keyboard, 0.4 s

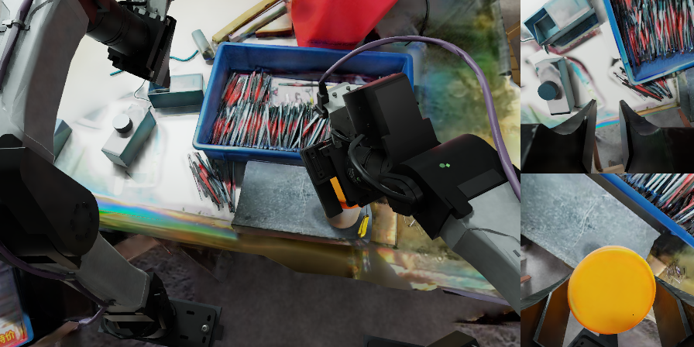R 91 525 233, -26 83 50, 90 1 45, 76. L -211 476 422, 23 89 40, 88 -1 -48, 24. Camera 693, -7 90 44, 100 8 0

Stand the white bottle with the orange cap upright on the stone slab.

R> x41
